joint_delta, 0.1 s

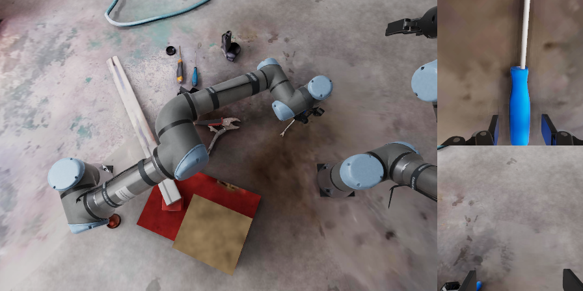R joints -71 -53 -110 -79 82 17, 372 -554 431, 48 2 -88, 0 -100 -2, 88. L joints -154 -159 -29 -68 96 157, 313 -396 25, 19 -16 -97, 66 75 0, 49. Camera -143 -21 1060, 27 0 -96, -1 -100 -1

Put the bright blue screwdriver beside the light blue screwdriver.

R500500500500500500501 L501495504502500501501
